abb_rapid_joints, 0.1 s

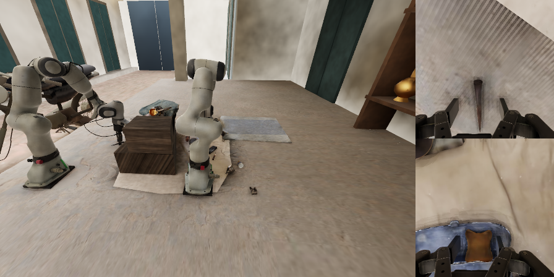R joints -13 23 12 -134 -10 156 110, 514 -482 18, -1 0 -100, -97 23 1, 58. L joints -16 21 -15 -137 17 146 7, 384 247 12, -11 15 -98, -80 -60 0, 65. Camera -814 -565 745, 87 5 -49, 5 -100 0
T_ROB_R: MoveAbsJ [-13.3,22.9,11.6,-134.1,-9.5,156.2,109.5], vmax, fine, tool0;
T_ROB_R: g_MoveTo 58.3;
T_ROB_L: MoveAbsJ [-16.4,20.7,-14.7,-137.5,17.2,145.6,6.9], vmax, fine, tool0;
T_ROB_L: g_MoveTo 65.4;

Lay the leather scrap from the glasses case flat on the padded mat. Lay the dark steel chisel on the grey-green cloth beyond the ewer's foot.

T_ROB_R: MoveAbsJ [-13.3,23.0,11.6,-133.9,-9.5,156.1,109.5], vmax, fine, tool0;
T_ROB_R: g_MoveTo 58.1;
T_ROB_L: MoveAbsJ [-16.5,20.8,-14.6,-137.3,17.2,145.3,6.9], vmax, fine, tool0;
T_ROB_L: g_MoveTo 65.1;
